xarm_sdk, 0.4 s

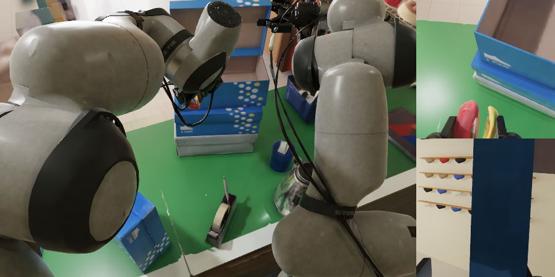R 711 -441 473, 49 87 -6, -87 49 -10, 78. L 524 -148 370, 37 8 -93, 11 -99 -4, 39. Camera -97 58 1003, 58 -24 -78, -38 -93 0
right.set_servo_cartesian([710.8, -440.9, 472.8, -120.5, 83.7, -59.9])
right.set_gripper_position(740)
left.set_servo_cartesian([524.2, -147.9, 370.5, -177.6, -21.9, 5.5])
left.set_gripper_position(375)

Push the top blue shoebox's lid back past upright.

right.set_servo_cartesian([740.2, -453.0, 448.1, -252.6, 79.8, -196.7])
left.set_servo_cartesian([578.1, -200.3, 394.3, -177.2, -19.1, -8.9])
left.set_gripper_position(1)
